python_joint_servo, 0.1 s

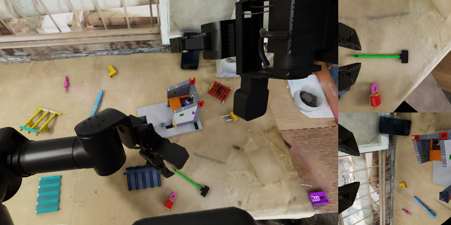R joints -109 -50 71 -112 18 -35 70, 481 -44 385, 62 38 -69, -32 92 22, 50. L joints -71 44 -81 -136 19 47 -67, 247 -8 49, -30 -38 -87, -79 61 0, 25. Camera 164 16 718, 40 -3 -91, -7 -100 0
right.servo_j([-1.900, -0.871, 1.241, -1.959, 0.309, -0.616, 1.219])
right.gripper.move(0.050)
left.servo_j([-1.245, 0.774, -1.411, -2.367, 0.327, 0.824, -1.162])
left.gripper.move(0.025)

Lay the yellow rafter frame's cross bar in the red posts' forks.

left.servo_j([-1.241, 0.770, -1.421, -2.366, 0.319, 0.824, -1.154])
left.gripper.move(0.024)
